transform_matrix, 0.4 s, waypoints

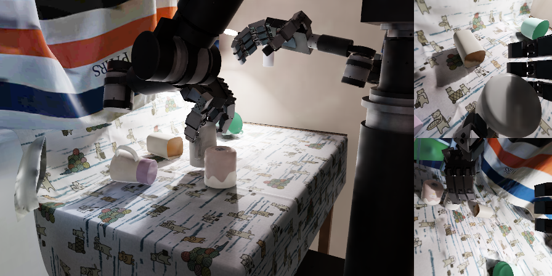R 348 -172 325, 26 70 -67, -77 57 28, 114, tips -110 -42 144, -160 -172 130, -136 -195 129, -108 -213 122. L 429 49 115, 50 0 -87, 13 -99 7, 57, tips -107 53 140, -132 141 133, -92 142 135, -67 159 127. Camera -87 921 377, 47 -84 -26, -87 -49 0
right matrix: -0.576 -0.774 0.264 0.348 -0.443 0.566 0.695 -0.172 -0.688 0.283 -0.669 0.325; gripper: 0.114; thumb: -0.110 -0.042 0.144; index: -0.160 -0.172 0.130; middle: -0.136 -0.195 0.129; ring: -0.108 -0.213 0.122
left matrix: 0.858 0.126 0.497 0.429 0.145 -0.989 0.001 0.049 0.492 0.071 -0.868 0.115; gripper: 0.057; thumb: -0.107 0.053 0.140; index: -0.132 0.141 0.133; middle: -0.092 0.142 0.135; ring: -0.067 0.159 0.127

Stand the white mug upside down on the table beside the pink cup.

right matrix: -0.578 -0.773 0.261 0.347 -0.447 0.568 0.691 -0.170 -0.683 0.282 -0.674 0.322; middle: -0.136 -0.195 0.130; ring: -0.108 -0.212 0.123
left matrix: 0.861 0.124 0.494 0.430 0.142 -0.990 0.001 0.049 0.489 0.069 -0.870 0.092; gripper: 0.055; thumb: -0.108 0.052 0.140; index: -0.132 0.141 0.134; middle: -0.092 0.142 0.136
